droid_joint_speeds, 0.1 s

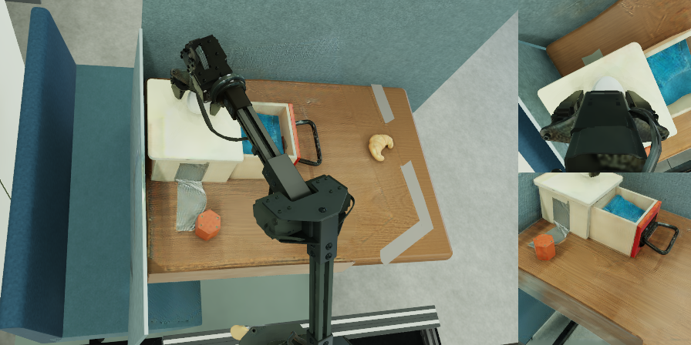R joints 21 36 -29 -10 75 49, 439 138 127, 16 -10 -98, -45 -89 1, 56. Camera -6 251 788, 41 -27 -87, -10 -96 25

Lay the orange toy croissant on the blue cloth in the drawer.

[-0.03, -0.13, -0.31, 0.04, 0.46, -0.11, 0.00]
